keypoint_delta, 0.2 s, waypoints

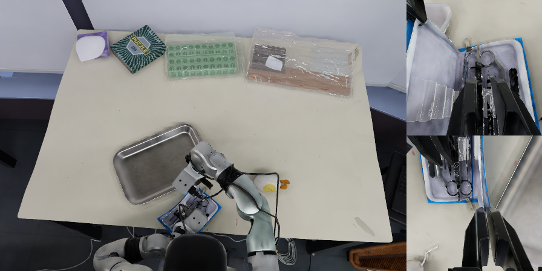R -25 989 280, -14 97 -20, -75 3 67, 2. L -25 1039 200, 37 61 71, 74 27 -62, 15. Camera 1072, 0 91 41, 100 0 0

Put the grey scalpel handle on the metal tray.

R500500500496500503502500497 L502511508493497506498500499
